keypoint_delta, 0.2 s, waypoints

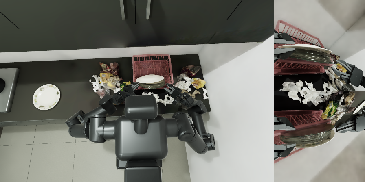R 245 1078 380, -73 20 66, 28 -79 55, 35. L -2 1050 390, 68 32 66, 30 71 -64, 11. Camera 1238, 0 95 30, 100 0 0

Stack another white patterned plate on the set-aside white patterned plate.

R500500500501496502498503497 L518507521500494503503500497
